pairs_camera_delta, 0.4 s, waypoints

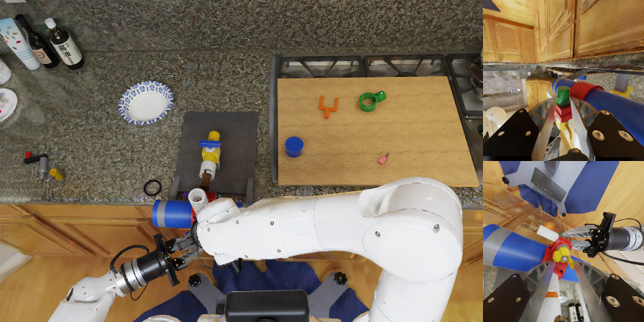R -101 180 931, -24 20 95, -86 41 -31, 29. L -111 222 1011, 90 -41 16, -43 -77 47, 24. Camera 1031, -7 -48 -87

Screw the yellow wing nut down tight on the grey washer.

R: position x=+2 y=-8 z=-28 rotation rx=+0.9 ry=-1.3 rz=-3.8 grip=+1 | L: position x=+0 y=+0 z=+0 grip=-24
